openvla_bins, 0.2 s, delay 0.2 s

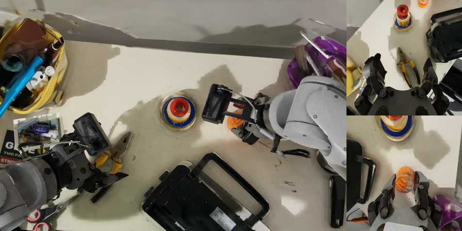R 139 10 903, -36 6 93, 33 -93 19, 45. L -125 70 847, 63 -26 74, 54 82 -17, 102. Camera 925, 0 -20 -98

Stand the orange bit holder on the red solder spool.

120 124 111 128 128 128 0 128 128 128 128 128 128 217
